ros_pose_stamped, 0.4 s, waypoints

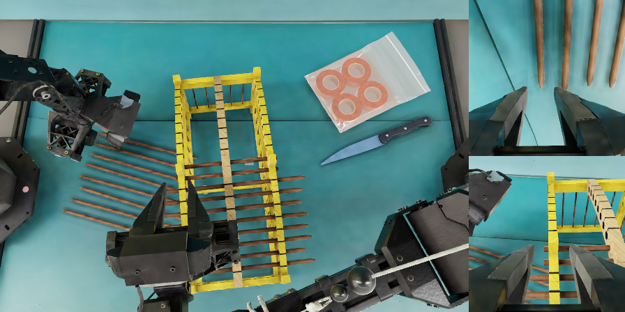R -34 84 218, 94 9 -32, 9 -100 1, 27. L 119 265 39, 3 -4 -100, -96 27 -4, 20. Camera -135 6 694, 29 1 -96, 0 -100 -1
right_pose: {position: {x: -0.0342, y: 0.0837, z: 0.2176}, orientation: {x: -0.810, y: -0.040, z: -0.584, w: 0.023}}
right_gripper: {position: 0.0271}
left_pose: {position: {x: 0.1190, y: 0.2655, z: 0.0394}, orientation: {x: 0.603, y: -0.797, z: 0.026, w: 0.001}}
left_gripper: {position: 0.0204}

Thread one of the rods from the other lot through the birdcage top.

right_pose: {position: {x: -0.0030, y: 0.0854, z: 0.1877}, orientation: {x: -0.810, y: -0.043, z: -0.585, w: 0.028}}
right_gripper: {position: 0.0283}
left_pose: {position: {x: 0.1227, y: 0.2629, z: 0.0128}, orientation: {x: 0.604, y: -0.797, z: 0.001, w: -0.006}}
left_gripper: {position: 0.0193}
